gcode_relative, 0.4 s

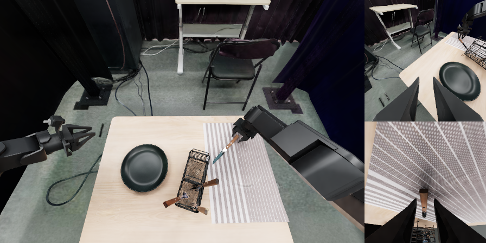R 515 -248 22, -19 24 -95, -71 -70 -3, 35. L 459 370 203, 59 -66 -47, -74 -67 0, 28. Base. Camera 217 25 701, 50 0 -87, 0 -100 0

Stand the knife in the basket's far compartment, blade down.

T1 G91 G1 X1.4 Y1.2 Z-0.9 A0.1 B-0.1 C-0.1 S14.5
T2 G91 G1 X0.0 Y0.0 Z0.0 A0.0 B0.0 C0.0 S28.6
